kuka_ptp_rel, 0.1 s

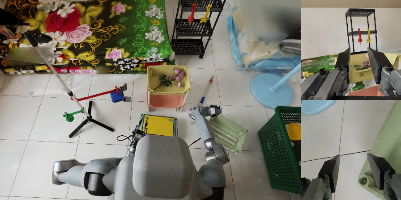R joints -32 68 -2 50 83 32 60, 594 -509 161, 33 -73 -60, -92 -10 -39, 42. L joints 57 -42 47 -112 6 -27 -69, 375 72 456, 91 -27 33, -25 -96 -8, 25. Camera -48 40 1535, 45 1 -89, 6 -100 2

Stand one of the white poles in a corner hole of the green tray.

R: PTP_REL {A1 -1.16, A2 0.93, A3 5.06, A4 -0.82, A5 -1.73, A6 0.04, A7 1.30}
L: GRIP(25.7)
